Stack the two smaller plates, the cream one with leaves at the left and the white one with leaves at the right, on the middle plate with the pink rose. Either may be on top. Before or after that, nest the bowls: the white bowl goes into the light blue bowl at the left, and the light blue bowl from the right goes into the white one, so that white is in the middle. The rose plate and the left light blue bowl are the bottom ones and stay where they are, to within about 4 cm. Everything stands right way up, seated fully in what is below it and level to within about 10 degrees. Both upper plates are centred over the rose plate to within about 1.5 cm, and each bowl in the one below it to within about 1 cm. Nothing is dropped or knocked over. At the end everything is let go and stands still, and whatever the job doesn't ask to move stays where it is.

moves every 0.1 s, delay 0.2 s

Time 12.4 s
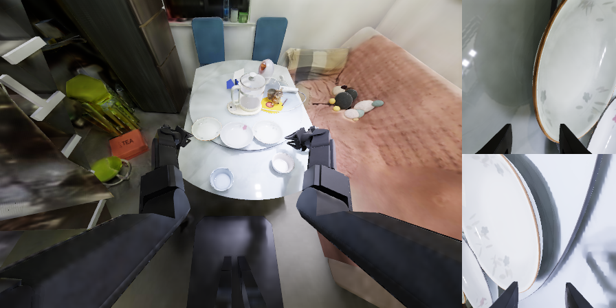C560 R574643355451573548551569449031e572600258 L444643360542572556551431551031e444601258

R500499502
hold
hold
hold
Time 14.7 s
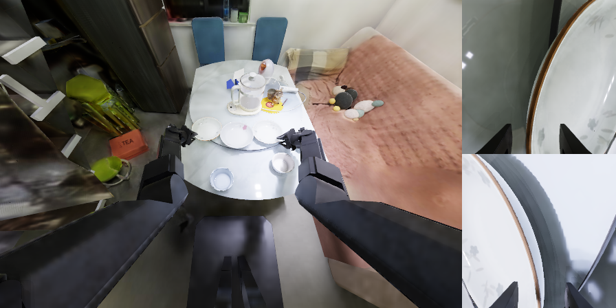C560 R567653362450572549549569447031e572597266 L447651368542572556550430552031e443597267

R499498501
hold
hold
R501498501
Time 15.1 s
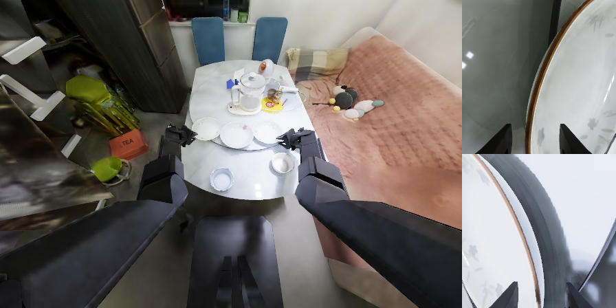C560 R567653362450572548550569448031e572597266 L448651368542572556550431551031e443597267

R501498501
R501498500
R501498501
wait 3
R501499500501500500469 L500501501500500500469
R500498501501500500469 L500503501500500500468
R501499500500500500484 L500503500499500500484
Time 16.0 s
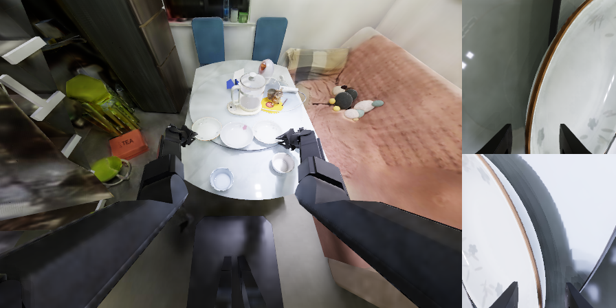C560 R567653362450572548550569448024e572597266 L448651368542572556550431551024e443597267

L501503499
R507499501 L496502500
R513498502 L491502502
R516498503 L487501503
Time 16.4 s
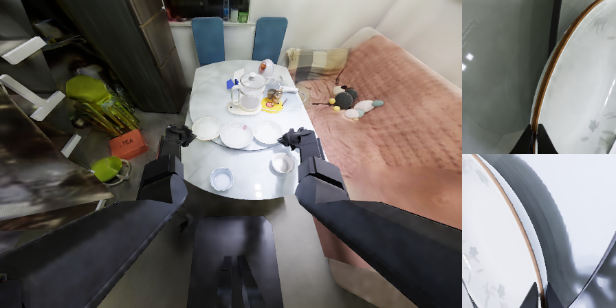C560 R567652362450572548550569448004e572597266 L447651369541571557551430551002e442596268

R519496503 L486500502
R515486502 L490488501
R510475503 L495476501
R508463507503501499497 L497464504
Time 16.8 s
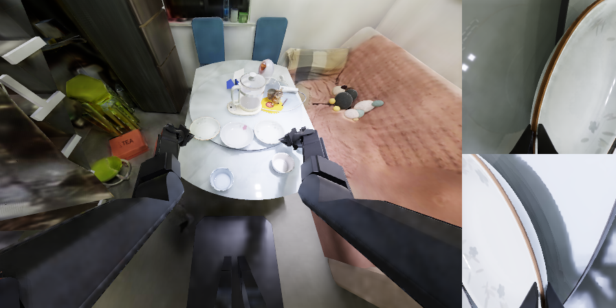C560 R570652362450573547551569448004e574596267 L444651369542572555551431552002e440595269

R508460506504501499497 L499455508505500501498
R502475503504500499497 L504467508505500501498
R499490502 L509480508505501500498
R498501498 L511492504
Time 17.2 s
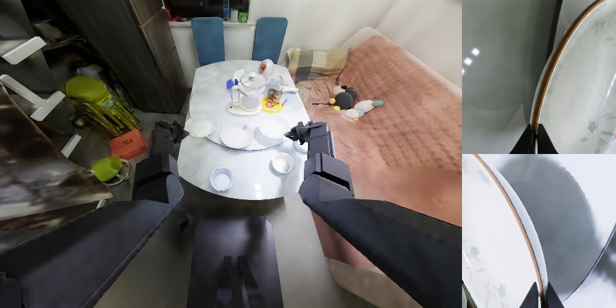C560 R574640364450572548550569448004e574596267 L439642368540574554550433555002e440596267

R498502497 L510495503
R498502497 L509495503
R498502498 L509495503
R498500499 L507495503
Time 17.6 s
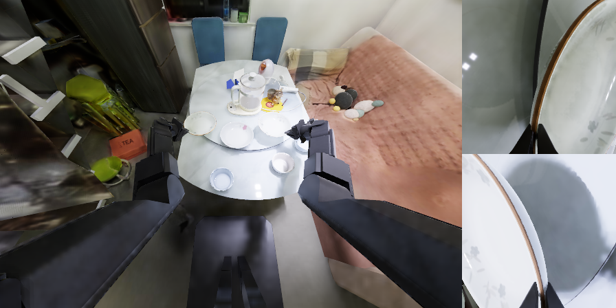C560 R574639364450572549550570449004e574596266 L440640369540573556550432553002e440596267

L503496503
R501498500 L500497502
R501498501 L500497502
L500497502
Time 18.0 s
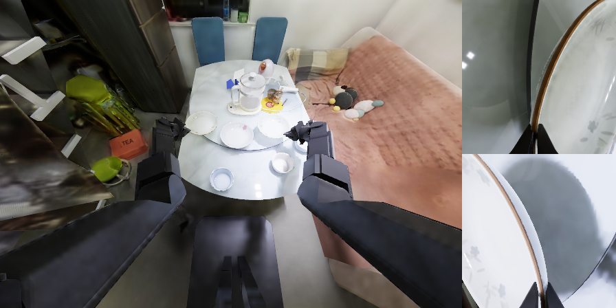C560 R573640363450572548550569449004e573597266 L442639369541572556550431552002e441596267

L500498501
L500498501
L500498501
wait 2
L512499500500504500498
L523499499500507500498
L533500499500510500498
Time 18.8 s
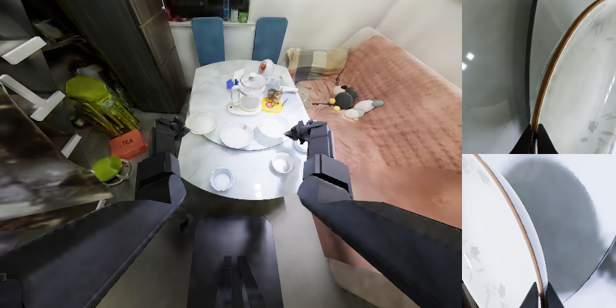C560 R573640363450572548550570449004e573597266 L442639369542572556550431552002e442597267

L536500498500511500498
L534501497499511500498
L533502497499511500498
L534502497500511500498
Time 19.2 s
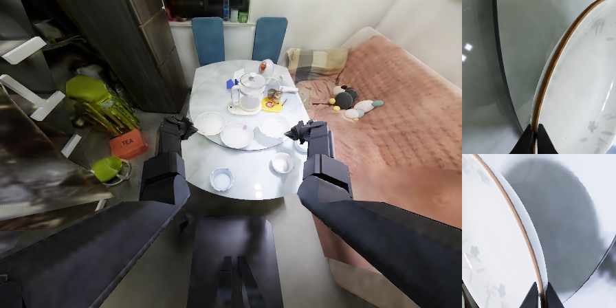C560 R573640363450572548550570449004e573597266 L454638369549571550557430544002e444597268

L535503497499511500498
L536503497498511500498
L536503497499511500498
L533503497499510500498
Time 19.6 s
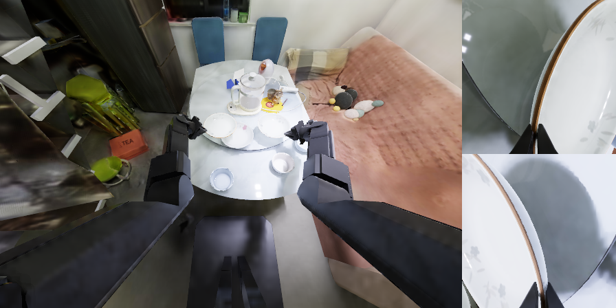C560 R573640363450572548550570449004e573597266 L467638368556571542563430535002e447596269

L528504496498508499498e499495507
L522504497498507500498e496495507
L508505498499505502498
L503504499499502501498
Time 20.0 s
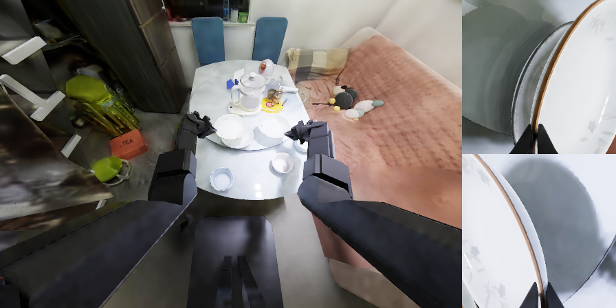C560 R573640363450572548550570449004e573597266 L481637367562570534566429526002e449595272

L504504499499503501498
L505504499499503501498
L506504499498503500498
L507504498498503500498
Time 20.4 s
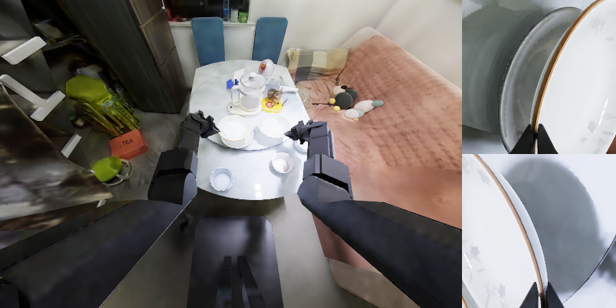C560 R573640363450572548550570449004e573597266 L484637367563571532568430523002e449594273

L508504498
L510503498499503500498e495497504
L510503498499503500498e494496505
L501504498
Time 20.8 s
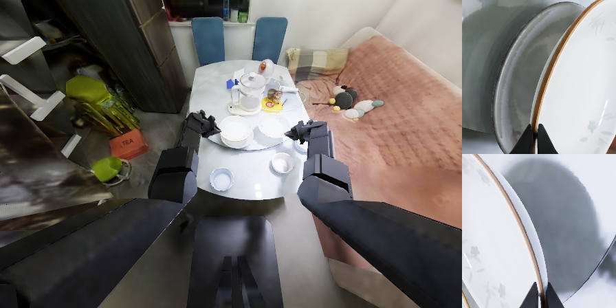C560 R573640363450572548550570449004e573597266 L486638366564571530568430521002e449593274

L492505500
L492504500
L492504500
L492504501
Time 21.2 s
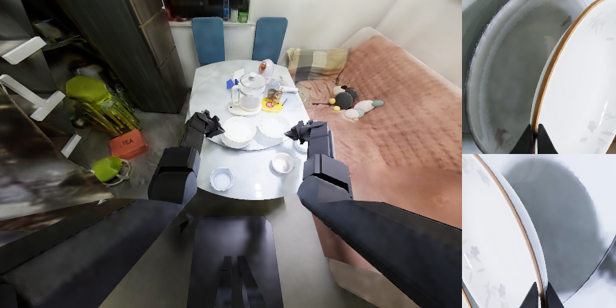C560 R573640363450572548550570449004e573597266 L490637366565571527569430518002e449593275

L491504501
L492503500
L495502500
hold
hold
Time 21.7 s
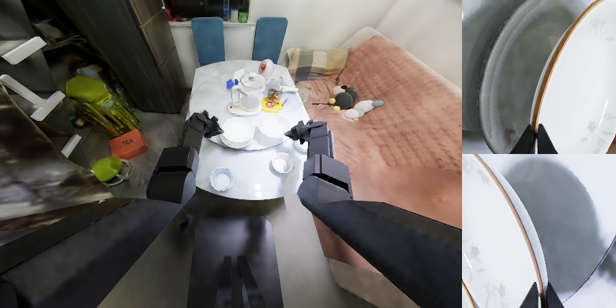C560 R573640363450572548550570449004e573597266 L488638366564572527569431520002e448593275

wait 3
L499508501
L498515502
L496517500
L496516498
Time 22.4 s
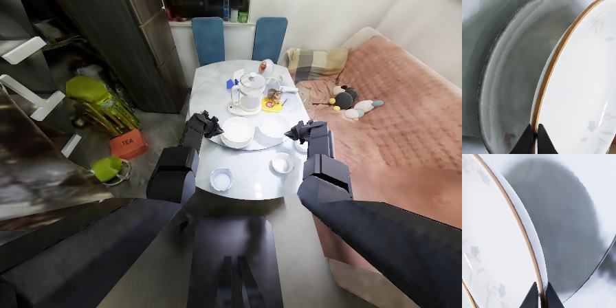C560 R573640363450572548550570449004e573597266 L489640366565571528569430518002e448592276

L498513499
L499510500
L498508501
L497508500
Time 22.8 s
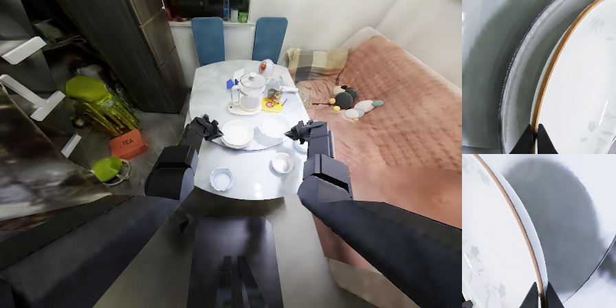C560 R573640363450572548550570449004e573597266 L488646366564571527569430519002e447591278

L497508500
L498508499
L499505499
L499502500
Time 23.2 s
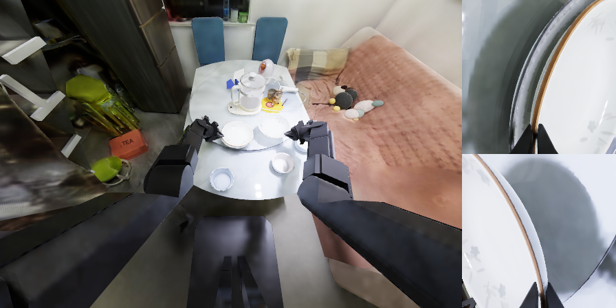C560 R573640363450572548550570449004e573597266 L488648366564571527569430519002e447590279

L498500501e495497502
L498499501
L496501500
L498500500
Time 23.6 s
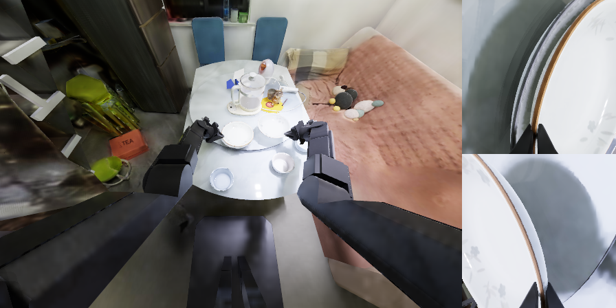C560 R573640363450572548550570449004e573597266 L488649366565571527568429520002e446589280

hold
hold
L501497501500500500518
L502495501500500500518
R489499500500498500497 L495488498501500500513
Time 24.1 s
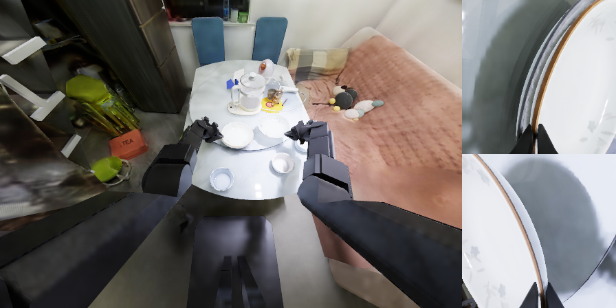C560 R573640363450572548550570449004e573597266 L488649366564571527569430520004e446589280

R477499500500495500497 L489485491
R465499500500492501497 L480484487
R460498501500490500497 L476489482501498500500
R462497501500490499497 L472493480501496500500
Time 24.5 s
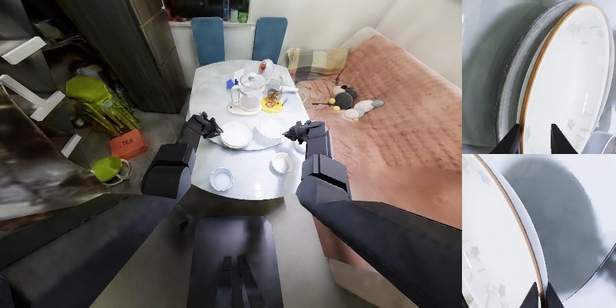C560 R569640363448572546551570450004e572597266 L486642367565571528569430518020e445591277

R463495502501491500497 L471497477502496501500
R463494503501491500497 L471500475502496501500
R462494503501491500497e495497507 L471500475502496501500
R462494504501491500497e496496508 L470501475501496500500
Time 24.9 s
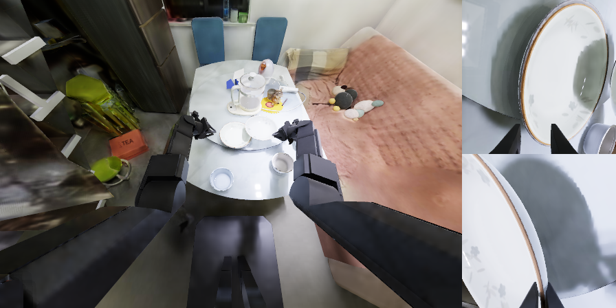C560 R555641362442572539557569456004e567597267 L476636362563571533569430517020e440596268

R464496502500490499497 L470500475501496500500
R464497502500491500497 L470501475501495501500e480507469
R460497502500491500497 L471501475502496501500e479506469
R472498501500494500497 L480506481
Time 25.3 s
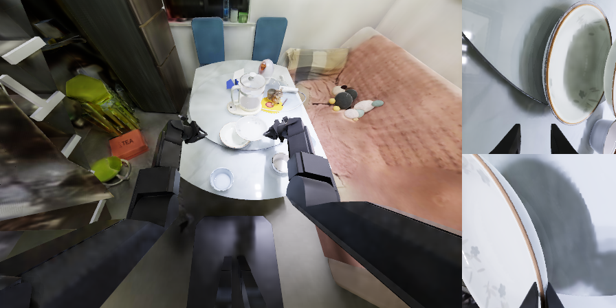C560 R542640362438572532561569462004e565596269 L465632355561569539568429518020e436600258

R476498501500494500497e500495508 L487505482499498500500
R478498501500494500497e503494509 L487503482499498499500
R480498502500493499497 L482505481500497500500
R491498502500497499497 L485509484
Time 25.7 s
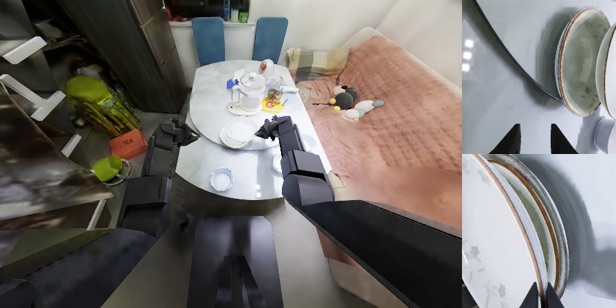C560 R532640362435571527563570467004e562595271 L458631351559569543569430517020e431601252

R496497502 L490508486e487499486
R498497501 L491506487e486498487
R498497501 L487508485498499503500
R498497502e508497502 L493509485
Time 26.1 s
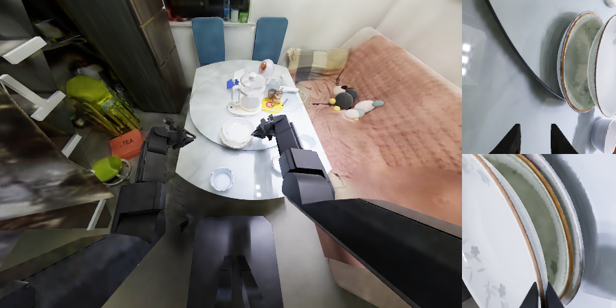C560 R527640362435572523566569470004e562594273 L453629348558567546568429518020e428601247

R498497502e509497502 L496510485
R504499501 L494509487498499500500
R508499502 L492508487
R505498502 L492509487e489499488
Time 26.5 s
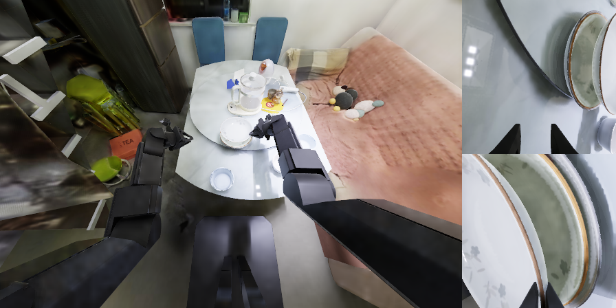C560 R525640362434572522566569471004e563594274 L450628346557568547569430518020e425601245

R501497502 L494509489e491498490
R499497501 L495511489
R498497501 L502511490
R499498501 L502512490
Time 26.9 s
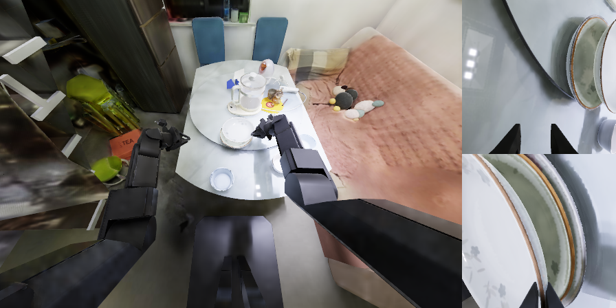C560 R527640362435573523566569470004e564594274 L447628345556567549569430518020e423600243

L502511490
L502512490
L502509492
L501504496
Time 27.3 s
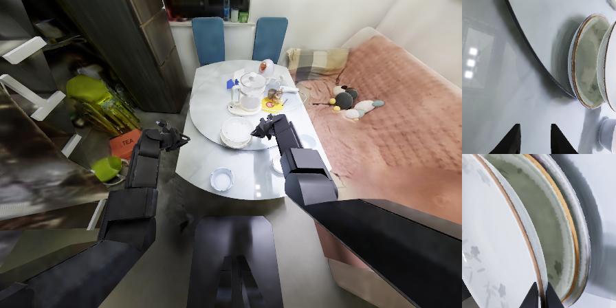C560 R526639363435572523566569470004e564593274 L447628344556568548569430519020e423600243

L500502499
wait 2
R497507500
R494513500
R492516497
